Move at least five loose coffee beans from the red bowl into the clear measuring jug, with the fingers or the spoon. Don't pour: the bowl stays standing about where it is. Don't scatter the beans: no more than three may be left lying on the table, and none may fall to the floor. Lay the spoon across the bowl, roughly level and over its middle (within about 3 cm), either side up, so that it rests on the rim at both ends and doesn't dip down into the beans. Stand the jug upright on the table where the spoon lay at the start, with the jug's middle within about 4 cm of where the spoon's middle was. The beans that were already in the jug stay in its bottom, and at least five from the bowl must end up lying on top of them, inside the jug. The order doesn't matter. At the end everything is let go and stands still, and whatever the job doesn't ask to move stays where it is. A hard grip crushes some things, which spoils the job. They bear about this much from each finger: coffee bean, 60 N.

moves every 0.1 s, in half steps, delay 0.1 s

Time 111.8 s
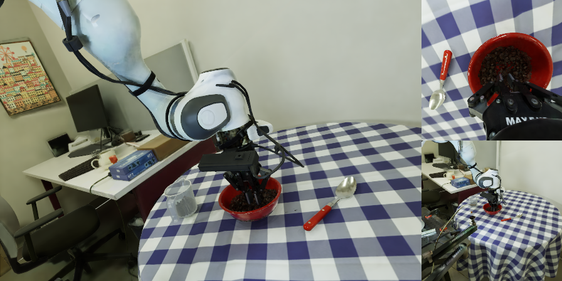C518 R506594382499600499414499551015e443446329

R502498504
R502498504
R502498504
R504498504
R505498506
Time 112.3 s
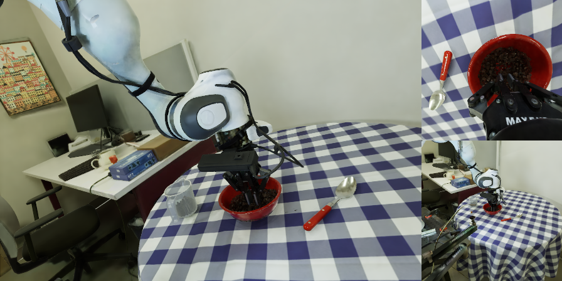C518 R506594382499600499414500551015e443446329

R505498506
R505498506
R504498504
R504498504
R504498504
R504498504
R502498504
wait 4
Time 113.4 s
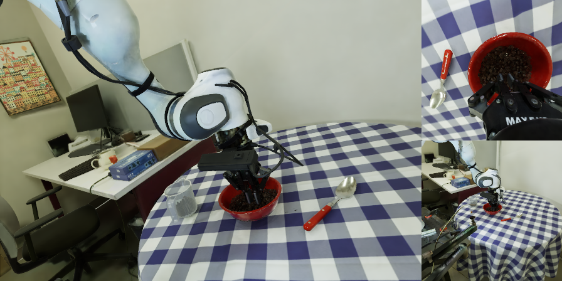C518 R506593382500600499414500551014e442444329

R500472500
R500444500
R484404504
R466372505
R431364513
R401368518497500506494
R387398517497500506500
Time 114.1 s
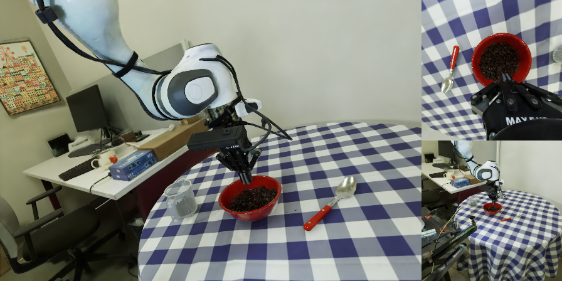C518 R502575387502600501414502551000e435435325

R387430513497500506500
R395452510497500506500
R430472499494500505500
R434484500494500505500
R430492507494502505500
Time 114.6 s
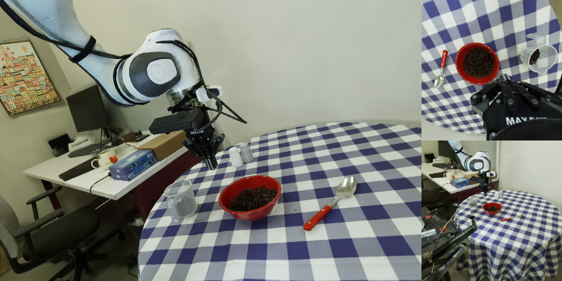C518 R484565392501600501414501551000e425426321

R419496514
R435494512
R431498515
R433500517
R431502517
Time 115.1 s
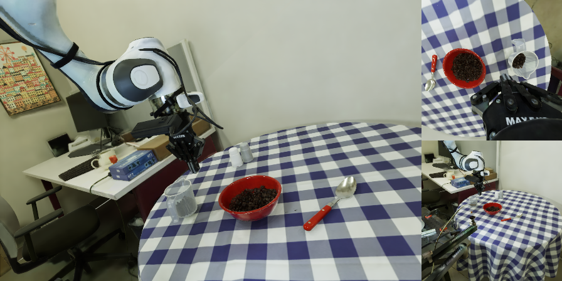C518 R471566395500600499414500552000e420424322

R437502518
R447508515
R461510512
R473514509
R481514508
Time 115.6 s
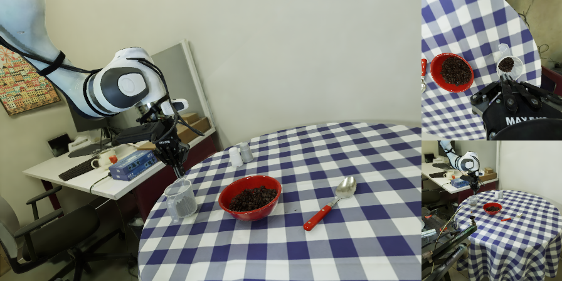C518 R460568398499600498414500552000e417424323

R485514510
R485516512
R485518514
R485520514
R489520513
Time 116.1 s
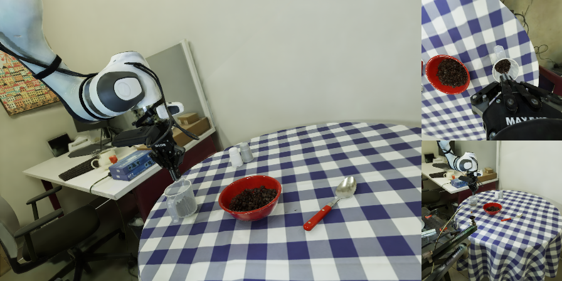C518 R457569399499600499414500552000e416425323

R493516511
R499514510
R501510508
R501508508
R501508508
R501508508
R501508508
R501506510
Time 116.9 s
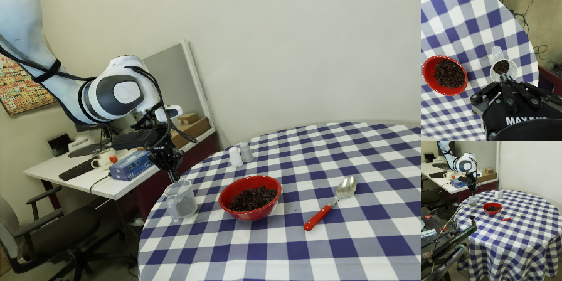C518 R456571399500600498414501551000e415425324

R503504510
R503502508
R503500506
hold
hold
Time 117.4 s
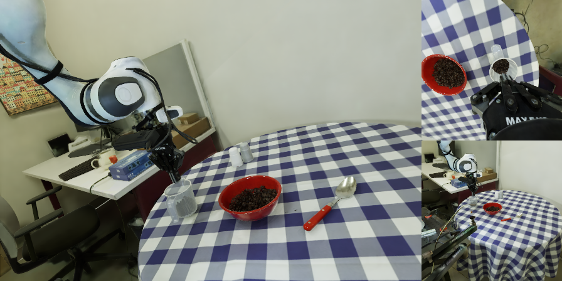C518 R456571400500600499414501552000e416426325

hold
hold
hold
hold
hold
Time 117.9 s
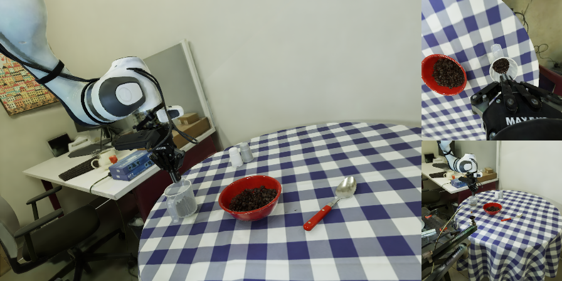C518 R456572400499600499415500552000e416426325

hold
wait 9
R527494487500498500540
R554492475500500500540
R552492475500500500540
R563490470500500500540
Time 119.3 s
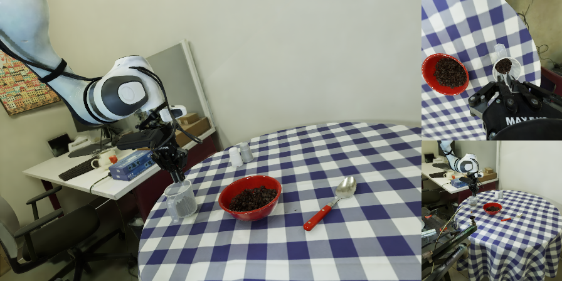C518 R461571398499600498414500551020e418426325

R569490465500500500540
R577490462500500500540
R563492468500500498538
R565496468500500498530
R567504467500500498521
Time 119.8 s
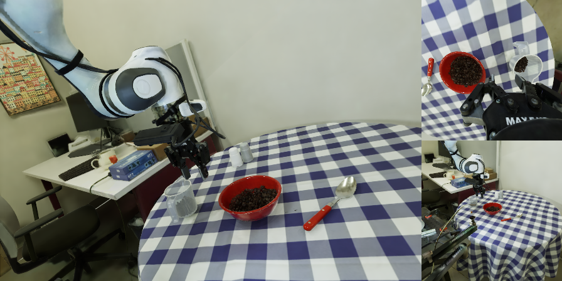C518 R474571392499600499414500552062e423426323

R577508464500500500513
R565510469500500500505
R572518471
R574524473
R574528475
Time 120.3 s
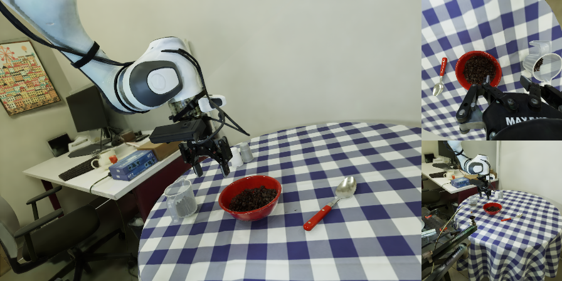C518 R487571385499600499414499552075e429427321

R568528477
R558526480
R547524487
R537520492
R532518495
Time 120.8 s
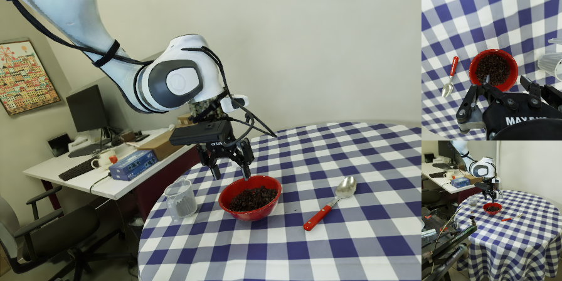C518 R498574380499600499414499552075e434430321

R526516497
R524514498
R522514498
R522514498
R522514496
